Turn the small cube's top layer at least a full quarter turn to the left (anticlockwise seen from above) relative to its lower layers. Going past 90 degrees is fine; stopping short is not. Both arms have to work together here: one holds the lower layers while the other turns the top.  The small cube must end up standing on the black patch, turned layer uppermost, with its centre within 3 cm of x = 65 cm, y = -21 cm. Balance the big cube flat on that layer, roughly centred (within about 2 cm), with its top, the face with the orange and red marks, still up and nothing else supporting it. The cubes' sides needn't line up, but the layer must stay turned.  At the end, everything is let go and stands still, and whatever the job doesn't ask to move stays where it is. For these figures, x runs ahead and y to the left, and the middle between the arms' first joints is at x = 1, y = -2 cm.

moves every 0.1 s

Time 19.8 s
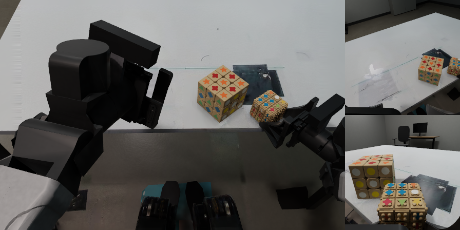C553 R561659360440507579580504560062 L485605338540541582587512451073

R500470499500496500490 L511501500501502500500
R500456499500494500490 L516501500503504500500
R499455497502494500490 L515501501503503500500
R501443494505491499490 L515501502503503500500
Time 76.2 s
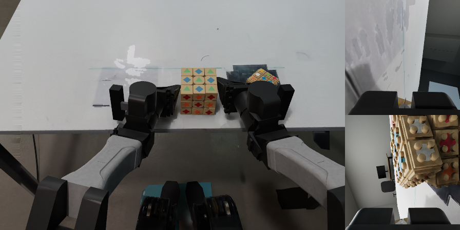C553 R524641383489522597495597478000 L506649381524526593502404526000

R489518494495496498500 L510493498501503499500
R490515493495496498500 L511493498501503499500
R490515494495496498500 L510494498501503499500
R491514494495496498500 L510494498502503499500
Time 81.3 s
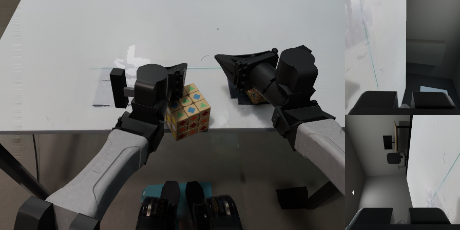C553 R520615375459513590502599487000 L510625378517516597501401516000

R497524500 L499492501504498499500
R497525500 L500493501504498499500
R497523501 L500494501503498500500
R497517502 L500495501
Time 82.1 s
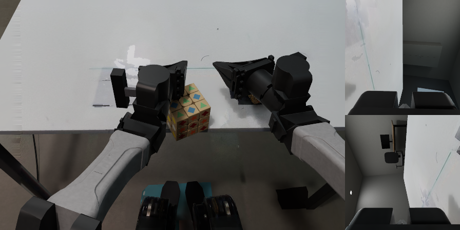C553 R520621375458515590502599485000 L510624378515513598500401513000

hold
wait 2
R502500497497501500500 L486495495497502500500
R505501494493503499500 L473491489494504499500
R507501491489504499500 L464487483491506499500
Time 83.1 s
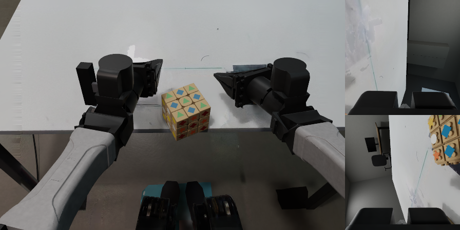C553 R521628372460531587503595468000 L495618373518523596500403523000

R513479484488506498500 L484515468478506497500
R514480484486507498500 L479522465474503497500
R514481483484508497500 L478529461470502497500
R515482482483508497500 L478531458468502497500
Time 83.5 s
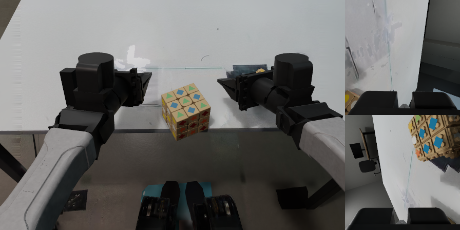C553 R523629369465545582504588453000 L488622365520542589499410543000

R514485482482508497514 L488535462468501496500
R514489481481508496506 L497538467468501496500
R512499481480507497512 L508538475470501496500
R510510481479506497500 L513543482470501496500
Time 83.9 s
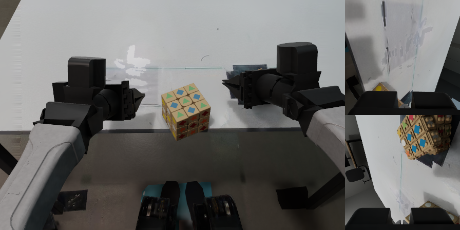C553 R525626366470558575502580439009 L485629357521563575498423564000

R507522483478505497518 L517548491473501496500
R505532486478504497506 L520551494475501497500
R504538488478504497514 L522543497480500497500
R503538488478504497508 L522530502486500498500
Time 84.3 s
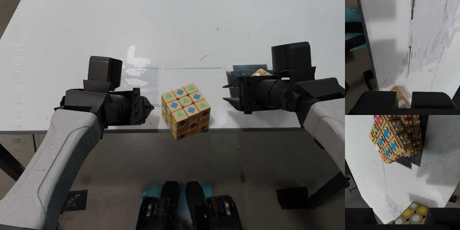C553 R526635363472572564501566425027 L490642357522576561497438578000

R503533489480504497514 L520516506491499498500
R502527490482503497508 L517509510495499498500
R502515491487502497506 L515507511496499499500
R501506493492502498500 L513509511496499499500
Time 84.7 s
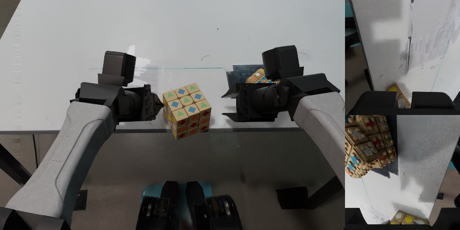C553 R527644362475582552500553415038 L496642361523577560497439579000

R501499494496501498500 L514510511495499500500
R501495496 L516512510495499500500
R501494497 L517513509495499500500
R501493498 L517514508495499500500
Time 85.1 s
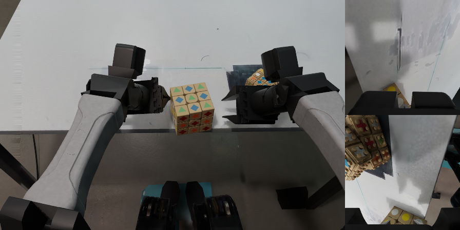C553 R527645361475583549500551414038 L500642365523576560497439579000

R501494499 L512514504494499500500
R501495500 L507515500494499500500
R501497500 L495513493493500500514
L487512490492500500511
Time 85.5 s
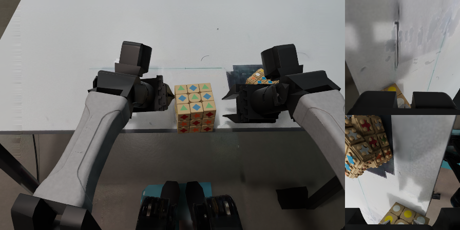C553 R527644361476584549500551414038 L502642366523577560496440580008

L483510489492500500510
L484509489493501500495
L487506486494502500529
L493502484495503499529
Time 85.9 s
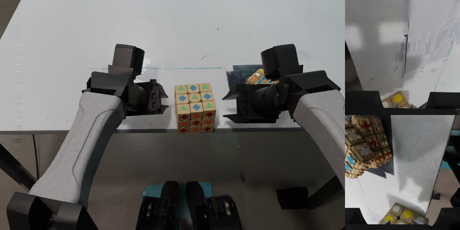C553 R527644361477584549500551414038 L498646365522580555496444583031

L498496482496503499517
L501488483498503498500
L501484484499503498500
L500484485499503499500
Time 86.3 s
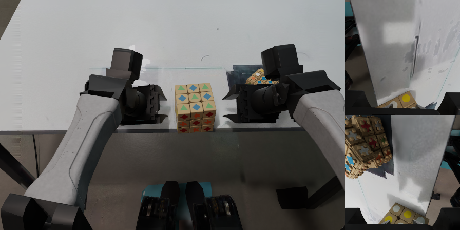C553 R527644361477584549500551414038 L498646361523582553497446584038

L500488487499503499500
L500492489499503499500
L500494490
L500494493
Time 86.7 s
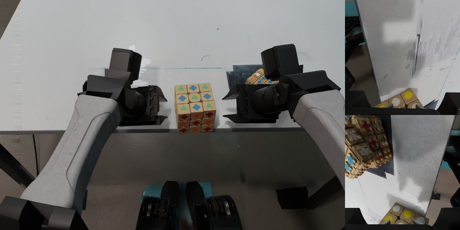C553 R527644361477584549500551414038 L498646360524582552498447585038

L500492494
L500491495
L499492495
L499494496
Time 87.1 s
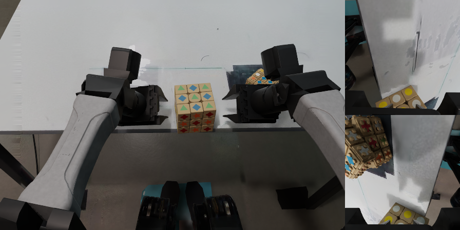C553 R527644361477584549500551414038 L498644359525582552499447585038

L498497498
hold
L499503500
L500503500
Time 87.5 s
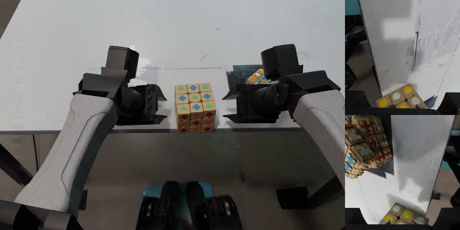C553 R527644361477584549500551414038 L497643358526582552499447585038

L501502500
L501502501
L501502501
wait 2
L501502501
hold
R496500503500498500500 L504505501500497500500
R492502505500496500500 L506508501500495500500
R490503506500495500500 L506510502500494500500
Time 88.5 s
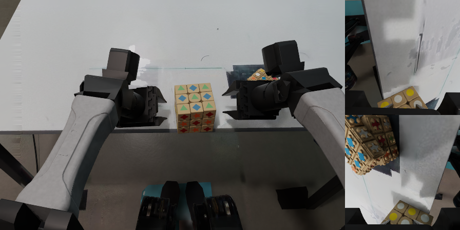C553 R526640363476582552501554416038 L497646358524583550498449586038

R489512504498494500500 L507505503501493500500
R490521499494494499500 L507497506503494500500
R491522496493496499500 L507492508504495500500
R490519494493497499500 L507491508504496500500
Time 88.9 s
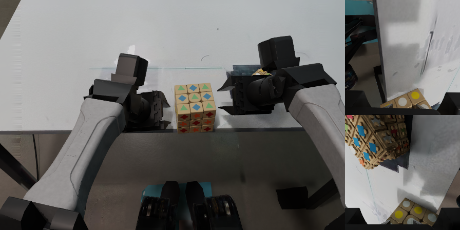C553 R524641364474581552503555417038 L500648357522584550495450587038

R490515493494498499500 L507490508504497499500
R492513495495498500500 L506490508504498499500
R496515496495499500500 L504491507504498499500
R499517497495499499500 L502493507503498500500
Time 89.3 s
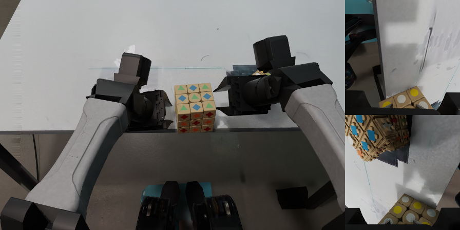C553 R521640363473581552505555417038 L501647357522584550495449586038

R500517497495499499500 L502494507503498500500
R500517497495500499500 L502494507503498500500
R500516497495500499500 L502495506503498500500
R500511498497500500500 L502496505
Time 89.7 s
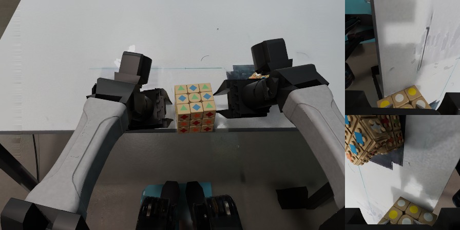C553 R521643363473583550505553415038 L501646358521583552494448585038

R500505498 L501497504
L500498504
L500498503
L500499502
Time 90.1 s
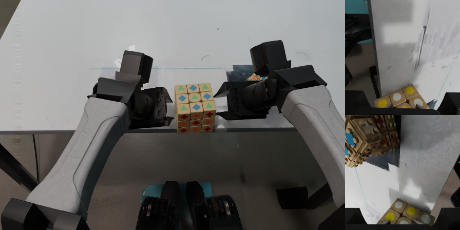C553 R521645363473584548505551414038 L501645359521582553493447584038

hold
R500496501 L500502500
R500494502 L500502500
R499493502 L500502500
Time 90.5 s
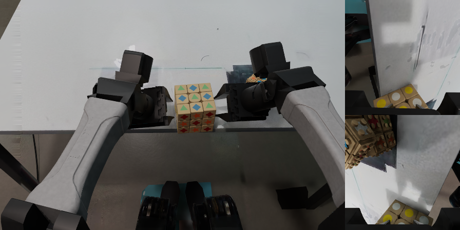C553 R521646362473584547506550414038 L501645359521582554493447584038

R499494502 L500502500
R500494501 L500502499
R500495501 L500502499
R500495500 L500502499
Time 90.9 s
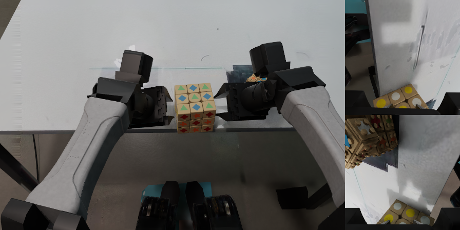C553 R521645363473584548505551414038 L501645359521582554493446584038

R500495500 L500503499
R498496499500499500500 L503502498
R495496498 L507502497499502500500
R493496497 L509502496
R492497496500498500500 L510502496
R491497496 L509503496499502500500
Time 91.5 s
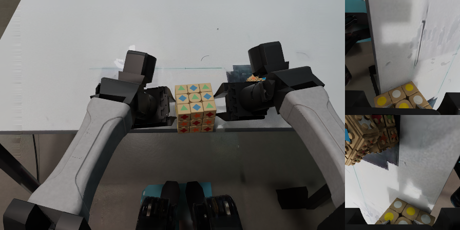C553 R520645362473584548506551414038 L503645359521582554494446584038

R492497496 L509503496
R491497498 L510503498
R490497499500500500500 L511503501499500499500
R489497500 L512503503499499499500
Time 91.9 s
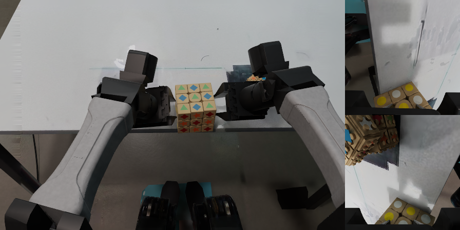C553 R521645363474584548505551414038 L503645359520582554494446584038

R488497499 L511503502
R488499498 L511504500
R488501497 L511504498
R487501497 L511504497
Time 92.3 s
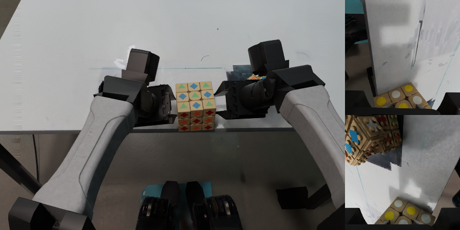C553 R521644363475583549505552415038 L503645360519582555493446584038

R487501497 L511504497498502498500
R488501497 L511504497498502498500
R489503498 L511504497498502498500
R490506498498499502500 L511504496498502497500
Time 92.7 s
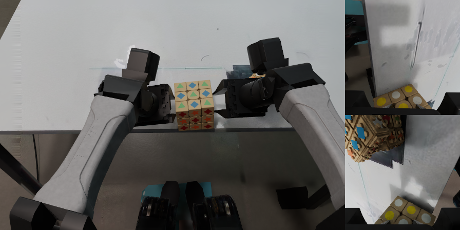C553 R520643363476583550505552415038 L503645361518582555492446584038

R490506497498499502500 L511504496498503498500
R491506497498498502500 L511503496499503498500
R491505497498498502500 L511503496499503498500
R491504497499498502500 L510503495499503498500
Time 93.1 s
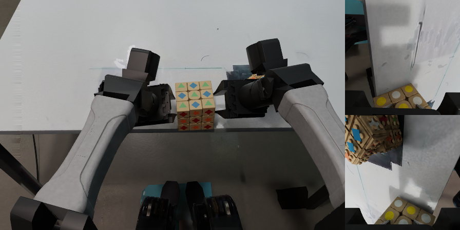C553 R521644364477584549504551414038 L503645361518582555492446584038

R491502497499498502500 L510503496499503498500
R491499496500497502500 L509503496499503498500
R491499496500497502500 L509503496499503498500
R491499496500497502500 L509503496499503498500
R491499496500497502500 L509503496499503498500
R491499496500497502500 L509503496499503498500
R491499496500497502500 L509503496499503498500
R491499496500497502500 L509503496499503498500
R492499496500497502500 L509503496499503498500
R491499496500497502500 L509503496499503498500
R491500496500497502500 L509503496499503498500
R491490497504497502500 L509494498503503499500
R491481499508498503500 L509485499507503499500
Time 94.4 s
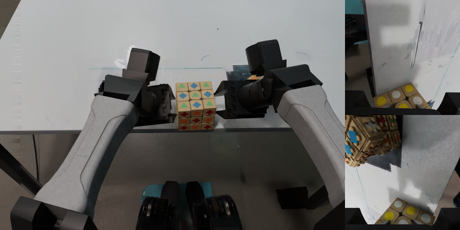C553 R521645364477584550504552415038 L503645361518582555492446584038

R491472500515498503500 L509477501515504500500
R491464501522498504500 L509469503522504501500
R491458503528498504500 L509462506528504502500
R491451507532498504500 L509456509532504502500
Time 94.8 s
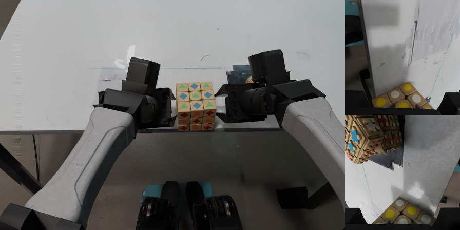C553 R521644363477577559503562421038 L504644360517575564494436576038

R490446511536498504500 L508451513535504501500
R490441514538498504500 L508446516537504501500
R490437516540498504500 L507442518539504500500
R490433516542498504500 L507437519540504500500
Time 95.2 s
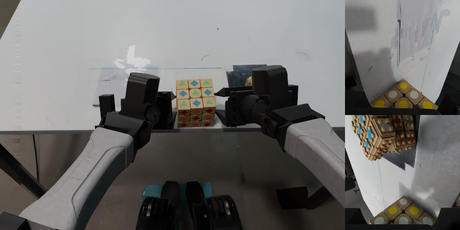C553 R521643365477562575502577437038 L504644362517559579497420560038

R490430515543498504500 L507434517541504500500
R491427513544497504500 L508431515542504501500
R491425511544497504500 L508429512542504501500
R491423509545497503500 L508427510543504501500
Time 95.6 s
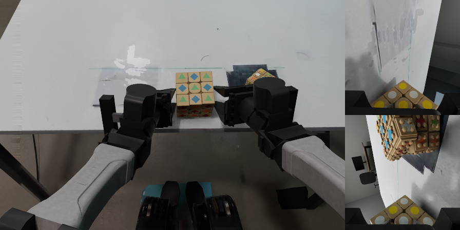C553 R521640369477541588501591458038 L503641367517537592499407537038

R491427505538498503500 L509430506535504501500
R492429503538498502500 L509433503535505501500
R492436500538498502500 L509440501535505501500
R492444498538498501500 L510449499536506502500
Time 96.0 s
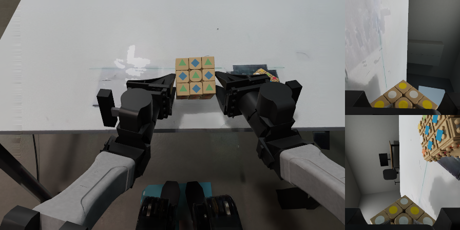C553 R521629372477514596499599485038 L503631370517510598500401510038

R492453498538498501500 L509457499536506502500
R491466497532498501500 L509470498530506503500
R491475493527498500500 L509479495524506503500
R492477491520498500500 L510481492517506503500
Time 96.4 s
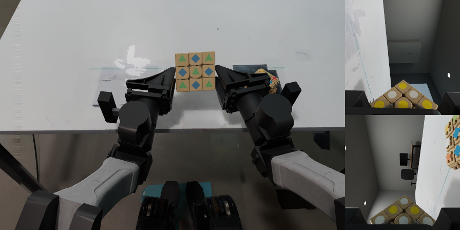C553 R520626374477492597499600508038 L503628373517488598500401487038

R492474490515498500500 L510479491513506503500
R492474490512498500500 L510478491509506503500
R492477491510498500500 L510481491507506503500
R492481492508498499500 L510486492505506503500
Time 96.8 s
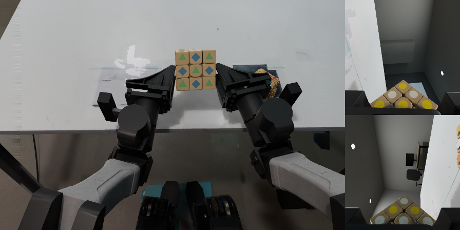C553 R520624374477485596499599515038 L503626373517481597500402481038

R492484492506498499500 L510488492504506503500
R492485492506498499500 L510489492503506503500
R492486492505498499500 L511490493503506503500
R492486492505498499500 L510490493502506503500
R492486492505498499500 L510490493502506503500
R492486492505498499500 L511490493502506503500
R492486492505498499500 L511490493502506503500
R492486493505498499500 L510490493502506503500
R492486492505498499500 L510490493503506503500
R492486492505498499500 L510490493503506503500
R492486492505498499500 L510490493502506503500
R485490500505500499500 L503494501502508503500
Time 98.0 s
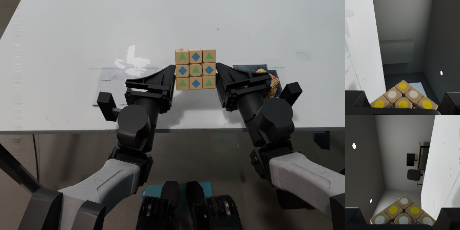C553 R520623374477485596499599515038 L503625373517480597500402480038

R477494507505502499500 L495499509502510503500
R471501516504503499500 L489506519502511503500
R470504523504504499500 L488509525501512503500
R479497517504504499500 L497503517501512502500
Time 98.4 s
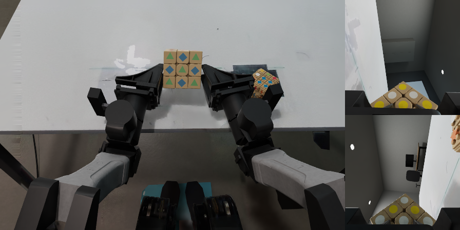C553 R512630379479486597499599515038 L495631380520481596500402481038

R486498518502504499500 L504504514499512502500
R492499518501505499500 L509505512498512502500
R495496518501504499500 L512502510499511502500
R495502514500503499500 L512507507498510502500
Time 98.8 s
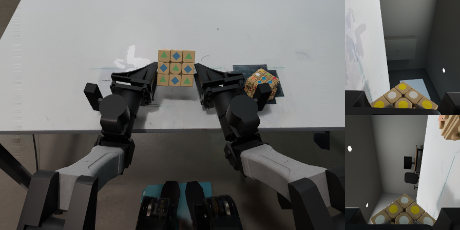C553 R510634384482487597500599513038 L492636386523483596499401483038

R496504511 L512509504498509502500
R496502509 L513507503498508503500
R496500505501502499500 L513504498499508503500
R497496501 L514500495500508503500
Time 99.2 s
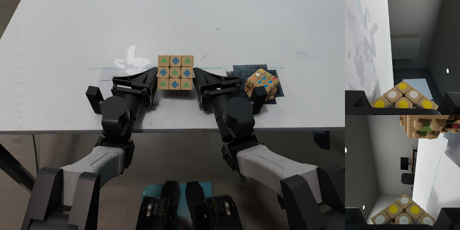C553 R509640386483490598500599510038 L492642387524487596499401487038

R497492498 L513497493501507502500
R497493498 L513497493501507502500
R497495496 L514499490501507503500
R497497493 L514501488500507503500
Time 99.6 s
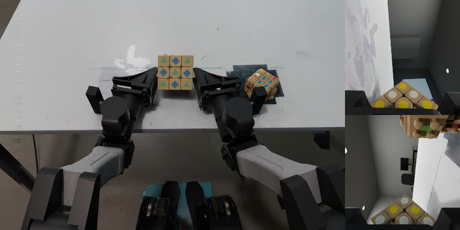C553 R509640386483490598500599510038 L492642387524486596499401486038

R498499491502500499500 L514503486500507503500
R498499491 L514503486499507502500
R497498493 L514503488498507503500
R497498495 L514502491497507503500
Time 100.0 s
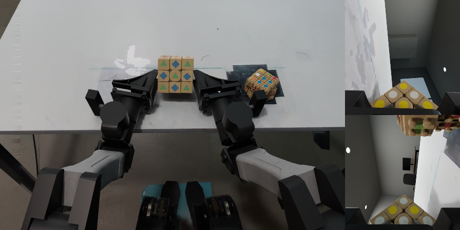C553 R509640385483488598499599513038 L492642386524483596499401483038

R497498496 L514502492496507503500
R497498497 L514503492496507503500
R497498497 L514502492496507503500
R497498497 L514502492496507503500
R498498497 L514502492496507503500
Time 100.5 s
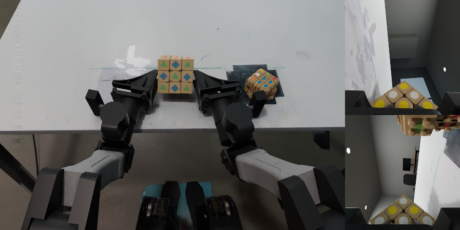C553 R509640385484487598500599513038 L492642385524483596499401483038

R498498498 L514502492496507503500
R498498498 L514502492496507503500
R498498498 L514502493496507503500
R498498498 L514502493496507503500
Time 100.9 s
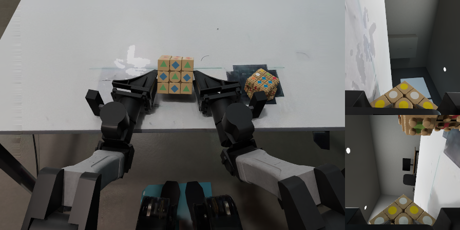C553 R509640384484488598500599513038 L492642385524483596499401483038

R498498499 L514502492496507503500
R498498500 L514502492496507503500
R498498500 L514502492496507503500
R498498500 L514502492496507503500
R498498500 L514502492496507503500
R498498500 L514502492496507503500
R498498500 L514502493496507503500
R498498500 L514502493496507503500
R498495497499502499500 L510500491496509503500
R498493493499504499500 L507497489496511503500
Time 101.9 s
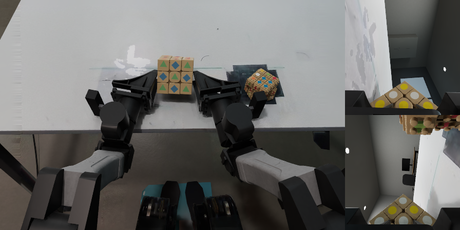C553 R509640384484489598500599512038 L492642385525483595498401483038

R500494490498504499500 L505497485495511503500
R502494489498503500500 L503497482494509503500
R505495490496502500500 L503499480492508503500
R509497491495502501500 L504499480490507503500
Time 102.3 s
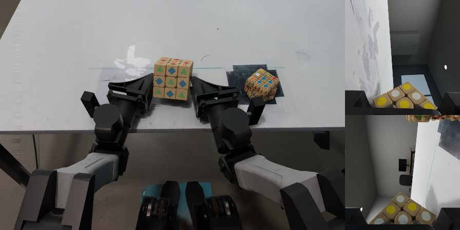C553 R507641379485493599501600507038 L490643382528486595497401486038

R512498493493502501500 L503500482488507504500
R513500495492503501500 L503501483487506504500
R516501497491503501500 L500502485486505504500
R518503499491503501500 L498503485486505504500
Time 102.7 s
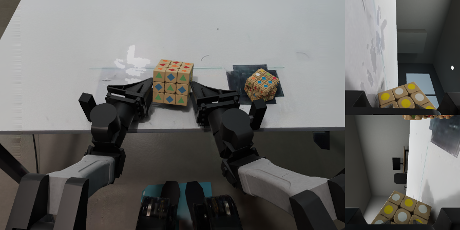C553 R507641374483501599501600499038 L490644379530494595498400495038

R517502502493504501500 L498502488488504503500
R519503505493504501500 L495503491488504503500
R521504507492504501500 L493503493488503503500
R521504508494504501500 L493503494489503503500
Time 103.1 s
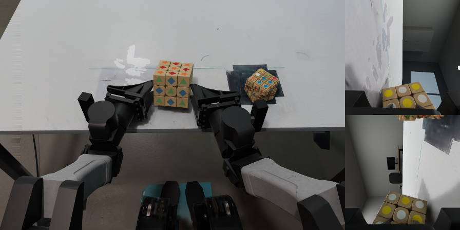C553 R507642373483508598500600492038 L490645377533501594498400502038

R523506509495504501500 L491504496490502503500
R525507511496505500500 L489504498491501503500
R526507511496505500500 L488504498491500503500
R526505511497505500500 L488502499492499503500
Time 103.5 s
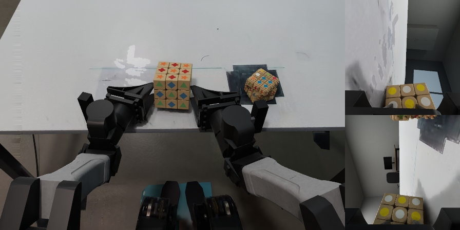C553 R507643372482511598499599488038 L490646376535505593499400506038

R525503511498505500500 L489500500494499503500
R525502511499505500500 L488499500494499502500
R525501511499505500500 L488499500494498502500
R525501511499505500500 L488499500494498502500
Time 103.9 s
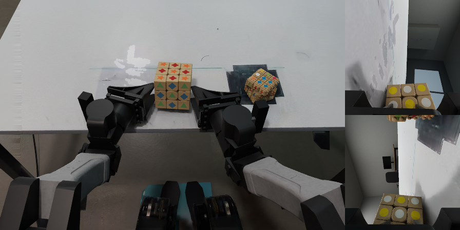C553 R508644372481513597499599487038 L490647376536506593500400506038

R523501511500506500500 L488498500495498502500
R521499510501506500500 L487498500495497501500
R519496510502507500500 L486497502496496501500
R515494508503506500500 L485496504498495500500
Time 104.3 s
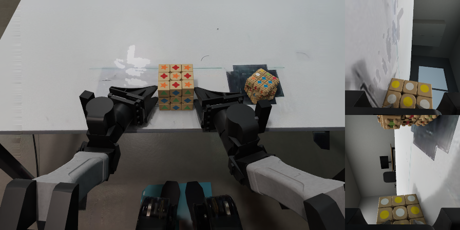C553 R509645373481515597500599485038 L491648374539511591501401511037

R512493507503506500500 L484495505500494500500
R511494507503505500500 L486495506502494500500
R510494506503505501500 L488494506502495500500
R508495505502504500500 L489494505502495500500
